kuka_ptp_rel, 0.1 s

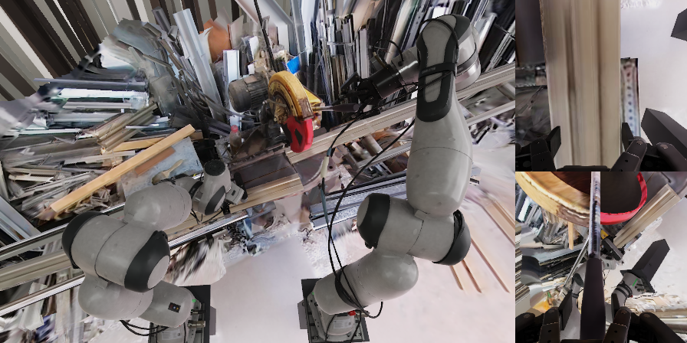R joints 15 0 -39 -84 48 60 20, 463 -284 604, -12 77 -63, -53 -58 -61, 51. L joints -21 -3 -8 -153 0 150 46, 372 109 110, 1 0 -100, -96 -26 -1, 73. Camera -102 -4 1266, 49 -3 -87, -6 -100 0

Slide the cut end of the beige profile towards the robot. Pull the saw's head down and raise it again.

R: PTP_REL {A1 -0.49, A2 1.05, A3 -0.73, A4 1.58, A5 0.74, A6 -1.32, A7 -0.21}
R: GRIP(88.9)
L: PTP_REL {A1 0.00, A2 -0.09, A3 0.02, A4 0.05, A5 -0.09, A6 -0.17, A7 0.09}
L: GRIP(89.2)
